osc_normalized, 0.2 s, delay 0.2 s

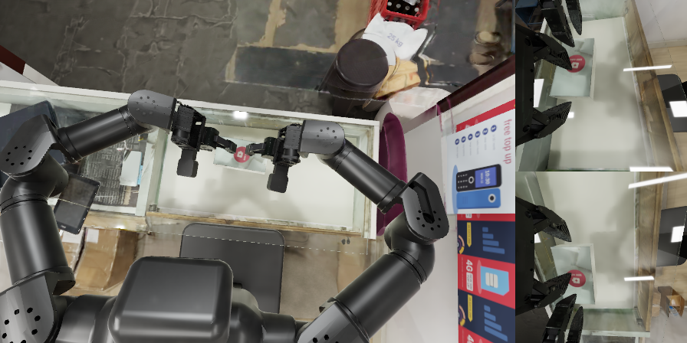R 414 -103 59, 3 32 -95, 8 95 32, 73. L 422 28 56, -3 -31 -95, 7 95 -31, 74. Camera 215 -100 1006, 15 0 -99, 10 -100 1

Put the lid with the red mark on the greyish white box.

[-0.003, -0.020, 0.056, 0.000, 0.000, 0.000, -0.57, -0.002, 0.018, 0.048, 0.000, 0.000, 0.000, -0.56]
